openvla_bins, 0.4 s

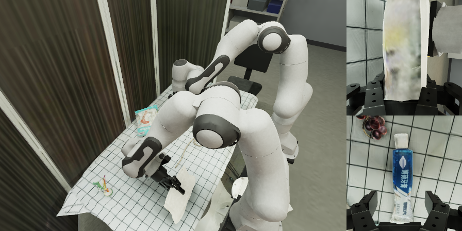R 36 -41 1291, -1 71 70, 92 28 -27, 62. L 26 352 949, 72 69 13, 51 -39 -76, 38. Camera 989, 0 -71 -70

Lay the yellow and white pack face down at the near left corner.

128 142 142 130 129 129 185 128 135 135 128 128 128 112
